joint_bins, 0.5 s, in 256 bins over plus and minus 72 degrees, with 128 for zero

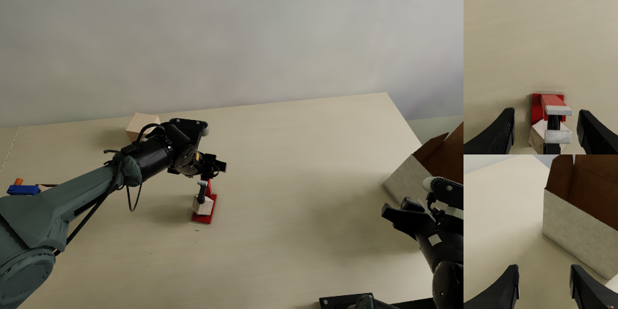R joints -26 31 -24 -9 35 10, 173 -412 248, 69 -42 -59, -53 -85 -1, 45. L joints -42 113 -86 11 49 -33, 360 19 156, 35 -11 -93, -25 -97 2, 51. Camera 4 -34 723, 57 -5 -82, -9 -100 0

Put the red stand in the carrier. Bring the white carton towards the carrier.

85 144 120 116 125 145 116 128 129 127 127 130 128 131
